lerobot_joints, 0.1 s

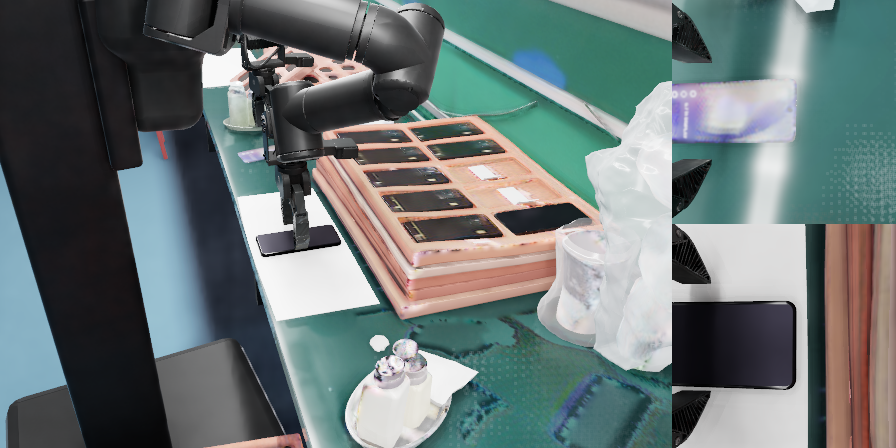R joints 103 -151 -48 -132 -147 -34 -62, 183 -64 9, 0 0 -100, -11 -99 0, 92. L joints -71 84 -100 -113 130 46 47, 263 374 55, -1 0 -100, 7 -100 0, 85. Camera -153 -1071 674, 33 79 -51, 92 -39 0
{"right_j1.pos": 103.2, "right_j2.pos": -151.1, "right_j3.pos": -47.9, "right_j4.pos": -131.9, "right_j5.pos": -146.8, "right_j6.pos": -33.6, "right_j7.pos": -61.7, "right_grip.pos": 85, "left_j1.pos": -71.4, "left_j2.pos": 84.2, "left_j3.pos": -100.1, "left_j4.pos": -112.9, "left_j5.pos": 130.3, "left_j6.pos": 45.5, "left_j7.pos": 47.5, "left_grip.pos": 79}

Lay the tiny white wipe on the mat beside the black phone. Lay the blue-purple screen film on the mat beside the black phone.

{"right_j1.pos": 102.3, "right_j2.pos": -150.7, "right_j3.pos": -48.1, "right_j4.pos": -133.2, "right_j5.pos": -147.1, "right_j6.pos": -33.7, "right_j7.pos": -62.6, "right_grip.pos": 85, "left_j1.pos": -71.4, "left_j2.pos": 84.3, "left_j3.pos": -100.0, "left_j4.pos": -113.0, "left_j5.pos": 130.3, "left_j6.pos": 45.6, "left_j7.pos": 47.4, "left_grip.pos": 79}
